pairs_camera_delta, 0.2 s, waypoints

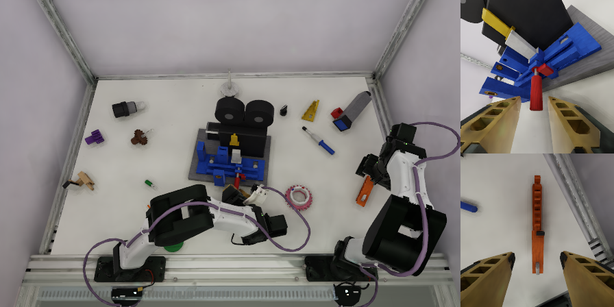R 440 76 951, 17 31 94, 84 45 -30, 63. L 14 116 994, -25 -62 75, 68 43 59, 39. Camera 966, -2 -49 -87

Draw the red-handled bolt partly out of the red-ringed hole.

R: grip=-1 | L: position x=+2 y=-2 z=+1 rotation rx=+0.5 ry=+1.7 rz=-1.2 grip=-1
